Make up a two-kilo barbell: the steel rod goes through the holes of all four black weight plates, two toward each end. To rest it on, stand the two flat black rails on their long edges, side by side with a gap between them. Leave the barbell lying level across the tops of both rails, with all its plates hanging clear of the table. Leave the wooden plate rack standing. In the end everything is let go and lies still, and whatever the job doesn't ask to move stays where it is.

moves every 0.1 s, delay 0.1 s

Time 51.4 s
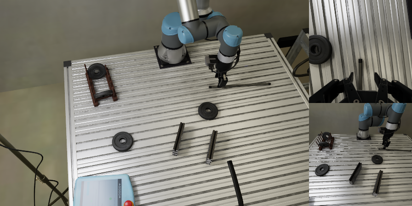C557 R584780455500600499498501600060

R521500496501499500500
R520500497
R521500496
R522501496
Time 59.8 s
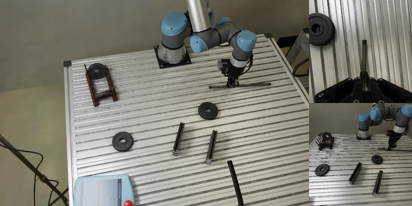C557 R597783453500600500496500600011

R500500501500500500518
R500500501500500500506
hold
hold
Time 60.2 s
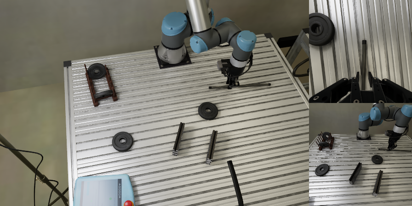C557 R597783453500600500496500600028

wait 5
R500501500
R500502500
R500503500
R500503499
R500504500
R500504500
R500504500
R500503500
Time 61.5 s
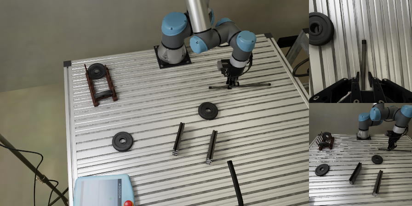C557 R597784453500600500496500600028

R500503500
R500503500
R500503500
R500503500
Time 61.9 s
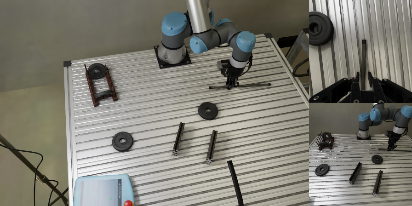C557 R597784453500600500496500600028

R500503500
R500503500
R500502500
hold
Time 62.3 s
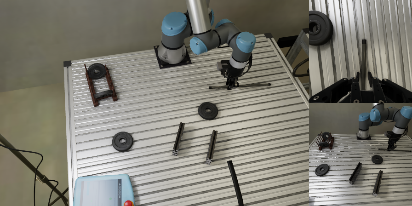C557 R597785453500600500496500600028

hold
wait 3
R500499500
R500499500500500500472
R500499500500500500472
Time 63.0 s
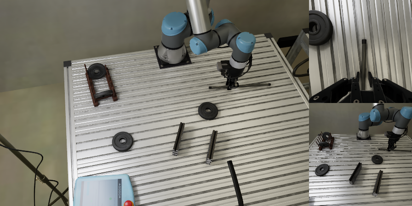C557 R597785453500600500496500600028

R500499500500500500472
hold
R500500500500500500488
R501500499500500500489
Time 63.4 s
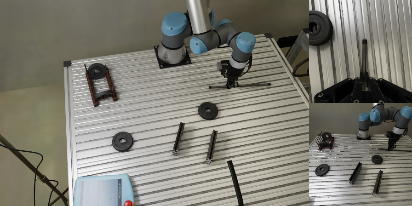C557 R597785453500600500496500600011

R501500499500500500489
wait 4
R500494500
R500488500
R500474500
R500462500
R500466500
R499474500
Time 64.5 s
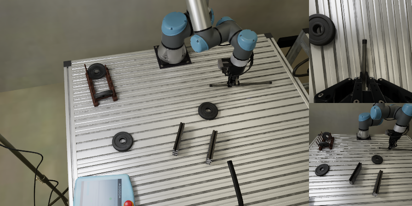C557 R597780453500600500496500600011

R499484500
R499492500
R500496500
R500498500
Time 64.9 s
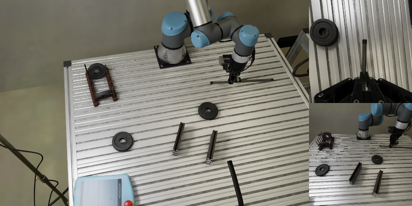C557 R597776453500600500496500600011

hold
hold
hold
hold
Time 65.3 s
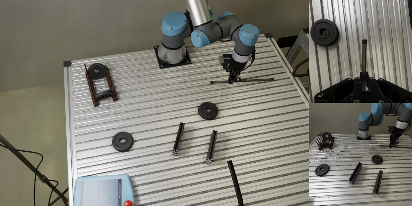C557 R597775453500600500496500600011

hold
R498500497500502500490
R494497490500507500490
R488493478500515500490
R478487463500524500490
R467481449500534500490
R453475436500544500490
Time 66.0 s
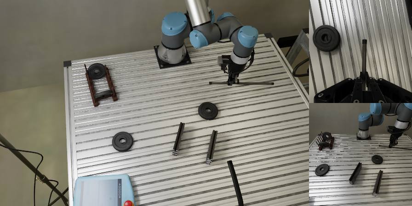C557 R594774448500600500506500600011

R438469427499553500490
R422463421499561500490
R405458419499568500490
R422466439500554500490
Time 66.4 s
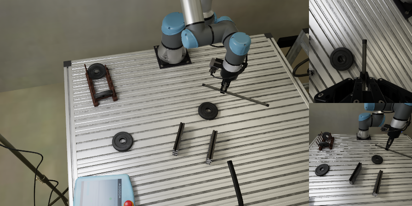C557 R580767431500600500546500589011

R410463442500558500490
R396459448500562500490
R376452452500571500490
R398461465500558500490
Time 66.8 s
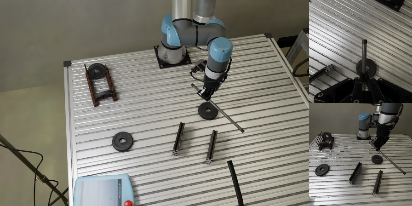C557 R558757416500600500584501555011

R386457473500563500490
R377454485500567500490
R401463491500553500490
R389458501500559500490
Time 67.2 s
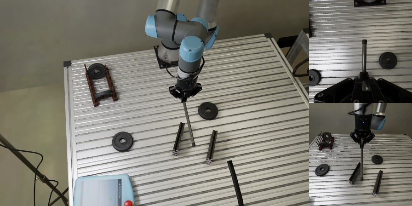C557 R530747409499600500600501504011

R382454513499563500490
R406463514499551500490
R398459524499556500490
R397457535500559500490
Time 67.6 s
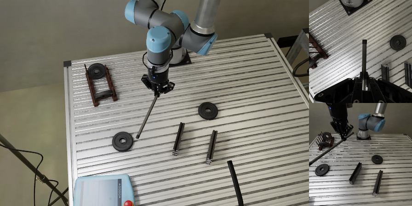C557 R504737411499600500590501457011

R392454545500563499490
R394452554500565499490
R403454560500562500490
R416458560500556500490
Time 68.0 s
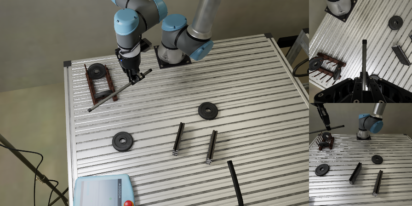C557 R479727420500600500558500419011

R431464556500549500490
R447471548500539500490
R463478536500529500490
R477486524500518500490
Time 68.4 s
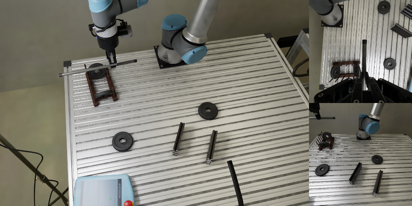C557 R461718434500600500520500402011

R488492514500510500490
R494496507500505500490
R497498503
R499499501
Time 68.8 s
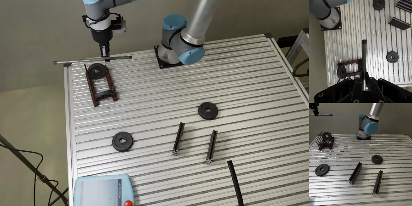C557 R457715438500600500508500400011

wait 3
R493505505500505500490
R473519519500516500490
R448540542500533500490
R424564572500551499490
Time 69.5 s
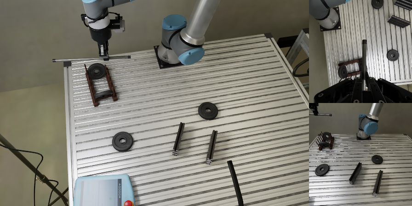C557 R455716440499600500502500400011

R435557565500545499490
R428571590500557499490
R449554570500543500490
R448567594500554500490
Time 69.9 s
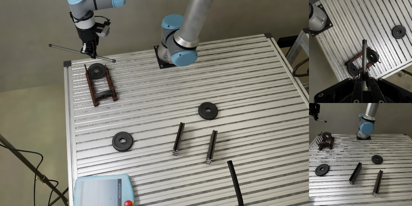C557 R438730457500600500463500407011

R453576613500562500490
R465563595500551500490
R473566603500554500490
R484560596500550499490
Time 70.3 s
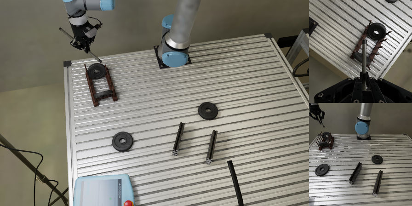C557 R426746480500600500426500433011

R491551582500543499490
R497537558500531499490
R500523536500519500490
R501513519500510500490
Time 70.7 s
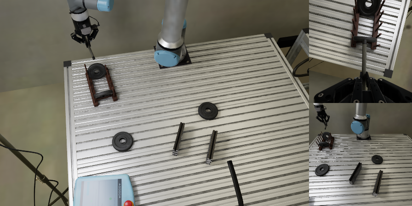C557 R423757500500600500407500464011

R501507509500504500490
R501505504
R501503501
R501503500
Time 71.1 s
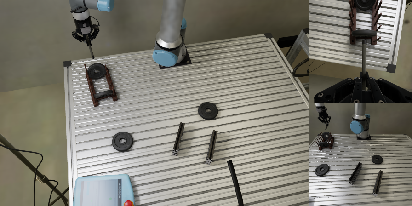C557 R423759504500600500405500469011

hold
hold
hold
hold
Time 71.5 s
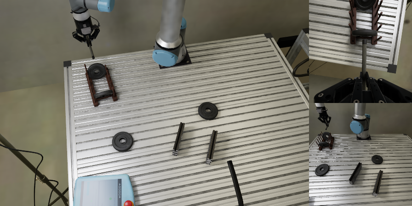C557 R424760504500600500405500469011

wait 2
R500505498
R500511497
R500515496
R501519495
R501521495
R501522494
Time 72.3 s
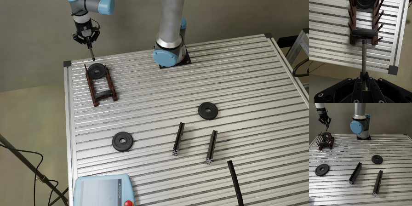C557 R424763503500600500405500469011

R501522494
R501523494
R501522495
R502521491
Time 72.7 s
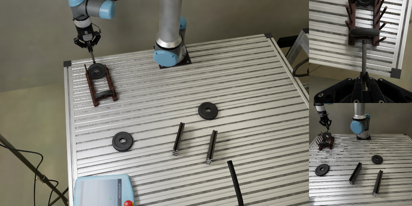C557 R424769501500600500405500469011

R503519488
R503515487
R505511484
R506506482
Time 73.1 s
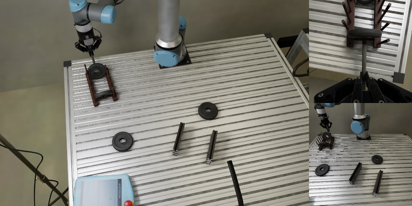C557 R424773499500600500405500469011

R506504481
R507502479
R507501478
R507500479
